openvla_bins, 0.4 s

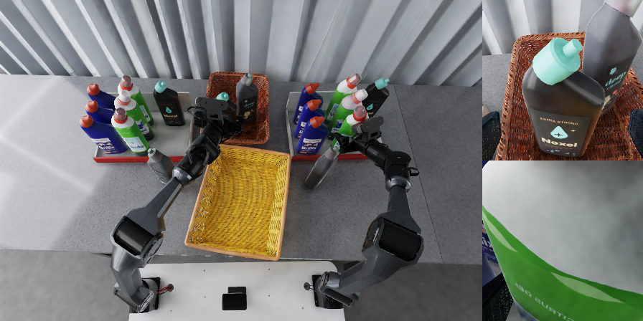R 363 -98 937, -34 -50 80, 91 -39 14, 64. L -60 -150 879, 12 -56 82, 99 14 -6, 99. Camera 926, 1 -44 -90

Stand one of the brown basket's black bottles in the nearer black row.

135 131 116 131 131 131 220 133 109 151 130 128 126 255
